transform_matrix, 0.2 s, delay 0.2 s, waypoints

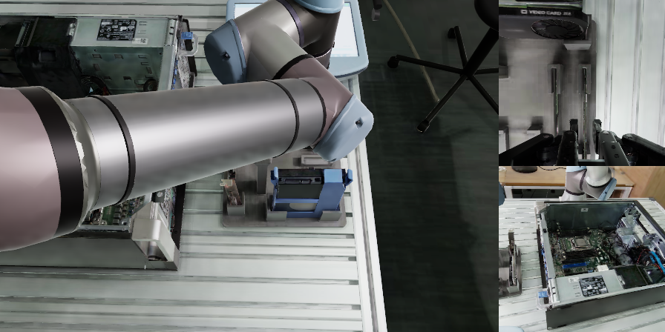R 508 -431 49, 0 0 -100, 100 1 0, 18. Camera 60 -361 734, 46 2 -89, 2 -100 -1
matrix: -0.009 1.000 -0.001 0.508 1.000 0.009 0.000 -0.431 0.000 -0.001 -1.000 0.049; gripper: 0.018

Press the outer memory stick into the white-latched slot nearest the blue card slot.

matrix: -0.001 1.000 -0.006 0.508 1.000 0.001 0.003 -0.430 0.003 -0.006 -1.000 0.043
